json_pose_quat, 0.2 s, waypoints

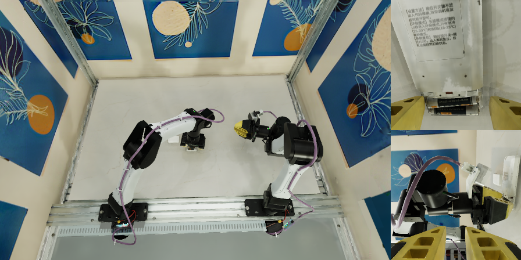R 318 -187 145, 24 97 0, -2 0 -100, 16. L 293 10 23, 2 5 -100, -18 -98 -5, 55. Camera -176 3 956, 51 -1 -86, -3 -100 -1
{"right": {"position": [0.318, -0.187, 0.145], "rotation": [0.702, -0.702, 0.094, -0.077], "gripper": 0.016}, "left": {"position": [0.293, 0.010, 0.023], "rotation": [0.024, -0.996, 0.091, -0.010], "gripper": 0.055}}

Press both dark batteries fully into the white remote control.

{"right": {"position": [0.317, -0.187, 0.145], "rotation": [0.702, -0.702, 0.093, -0.077]}, "left": {"position": [0.289, 0.013, 0.044], "rotation": [0.028, -0.994, 0.101, -0.010]}}
